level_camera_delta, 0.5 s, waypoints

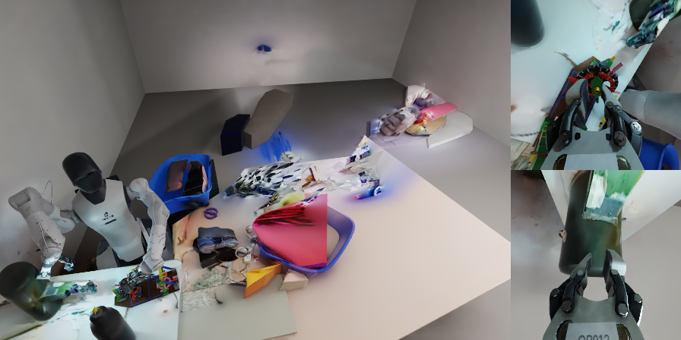R -1144 1309 726, -51 84 -19, 36 1 -93, 21. L -721 1425 734, -69 69 -22, -67 -49 56, 21. Camera 1658, 0 62 78, 100 0 0

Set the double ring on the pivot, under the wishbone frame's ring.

R500500500500500500501 L498493497499499501502
